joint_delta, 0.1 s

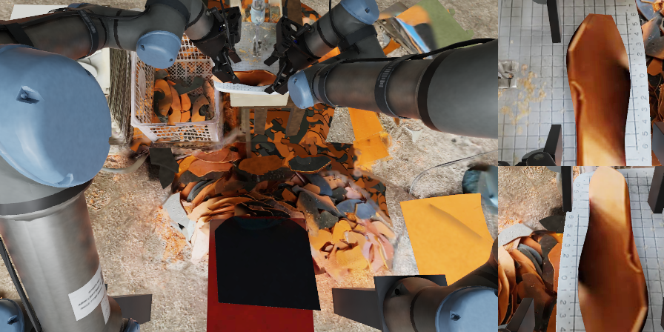R joints -64 -128 -103 -20 123 -57, 605 -78 21, 1 61 -79, 100 -3 -1, 88. L joints -101 -127 -90 -49 63 80, 621 4 35, -3 -46 -89, -100 6 1, 64. Camera 74 -9 758, 35 -2 -94, -2 -100 1

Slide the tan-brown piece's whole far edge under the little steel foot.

R503495506502498503500 L510502492504474513499
